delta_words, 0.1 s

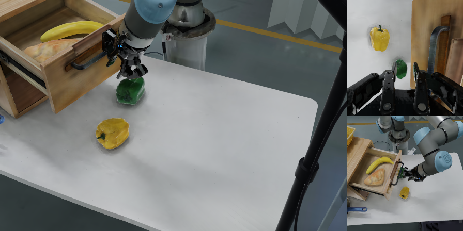R -143 675 791, -37 87 33, -65 -50 57, 36. Camera 929, 0 73 68, 100 0 0

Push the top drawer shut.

R left 1 down 4 away 1 tipaway 0 open 1
